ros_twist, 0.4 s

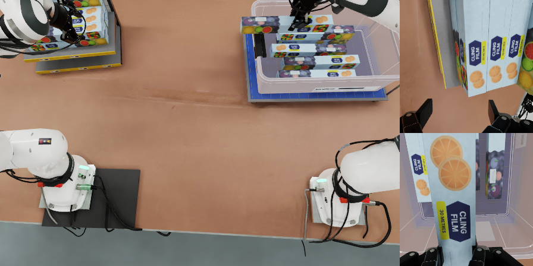R 543 -300 295, -2 21 -98, -100 -5 1, 37. L 503 480 269, 38 -25 -89, 93 11 36, 80. Camera -196 -1 1142, 33 1 -94, 5 -100 0

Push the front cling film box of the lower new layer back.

right_twist: {linear: {x: -0.032, y: 0.091, z: -0.005}, angular: {x: 0.00, y: 0.00, z: 0.00}}
right_gripper: {position: 0.000}
left_twist: {linear: {x: -0.018, y: -0.115, z: 0.023}, angular: {x: 0.00, y: 0.12, z: -0.03}}
left_gripper: {position: 0.080}
